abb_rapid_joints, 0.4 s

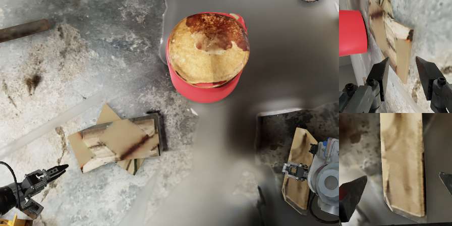R joints -34 30 -57 99 107 -9 44, 290 -290 60, 20 -3 -98, -15 -99 0, 92. L joints 77 -36 17 -54 73 -18 -53, 229 340 53, 57 -66 -49, -32 38 -87, 34. Camera 111 44 1199, 25 3 -97, 11 -99 0
T_ROB_R: MoveAbsJ [-33.9,30.4,-56.8,99.4,106.6,-9.3,44.1], vmax, fine, tool0;
T_ROB_R: g_MoveTo 92.1;
T_ROB_L: MoveAbsJ [77.5,-36.4,16.7,-53.9,73.0,-17.8,-53.2], vmax, fine, tool0;
T_ROB_L: g_MoveTo 33.9;

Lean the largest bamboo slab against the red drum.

T_ROB_R: g_MoveTo 93.5;
T_ROB_L: MoveAbsJ [71.9,-41.7,18.7,-46.7,76.5,-19.3,-54.5], vmax, fine, tool0;
T_ROB_L: g_MoveTo 33.5;
